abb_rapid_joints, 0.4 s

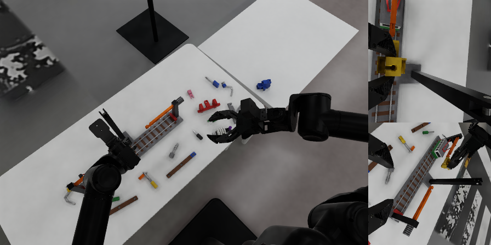R joints 89 -71 -71 -138 -71 23 10, 400 -274 270, 64 51 -57, 61 -79 -1, 55. L joints -64 15 -70 -70 118 34 70, 614 11 181, 51 -2 -86, -1 -100 2, 28. Camera 242 6 1053, 28 -27 -92, -69 -72 0
T_ROB_R: MoveAbsJ [89.0,-70.6,-71.1,-137.7,-71.2,23.3,10.1], vmax, fine, tool0;
T_ROB_R: g_MoveTo 55.3;
T_ROB_L: MoveAbsJ [-64.3,14.7,-69.8,-70.0,118.1,33.6,69.9], vmax, fine, tool0;
T_ROB_L: g_MoveTo 27.7;

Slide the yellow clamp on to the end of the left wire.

T_ROB_R: g_MoveTo 55.9;
T_ROB_L: MoveAbsJ [-63.7,16.1,-69.9,-72.0,117.4,33.0,70.2], vmax, fine, tool0;
T_ROB_L: g_MoveTo 0.0;
